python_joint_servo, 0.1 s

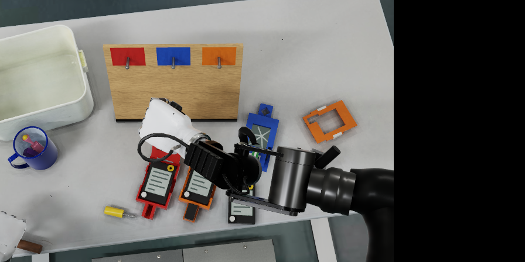R joints 77 -14 6 84 -120 23 -12, 455 33 149, 8 8 -99, 38 92 11, 5, tips -62 129 172, -71 158 190, -67 123 143, -86 121 132, -107 126 124. L joints -49 72 19 -112 122 14 33, 280 365 27, -2 0 -100, 94 -33 -2, 17, tips 30 117 190, 33 172 200, 40 128 150, 61 130 141, 81 136 135. Camera 92 -1 1117, 35 -3 -94, -8 -100 0
right.servo_j([1.343, -0.247, 0.100, 1.468, -2.095, 0.396, -0.216])
right.gripper.move(0.005)
right.move_thumb(-0.062, 0.129, 0.172)
right.move_index(-0.071, 0.158, 0.190)
right.move_middle(-0.067, 0.123, 0.143)
right.move_ring(-0.086, 0.121, 0.132)
right.move_little(-0.107, 0.126, 0.124)
left.servo_j([-0.857, 1.249, 0.330, -1.961, 2.127, 0.242, 0.575])
left.gripper.move(0.017)
left.move_thumb(0.030, 0.117, 0.190)
left.move_index(0.033, 0.172, 0.200)
left.move_middle(0.040, 0.128, 0.150)
left.move_ring(0.061, 0.130, 0.141)
left.move_little(0.081, 0.136, 0.135)

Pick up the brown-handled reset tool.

right.servo_j([1.231, -0.348, 0.176, 1.494, -2.002, 0.267, -0.170])
right.gripper.move(0.010)
left.servo_j([-0.936, 1.265, 0.277, -2.006, 2.001, 0.179, 0.462])
left.gripper.move(0.000)
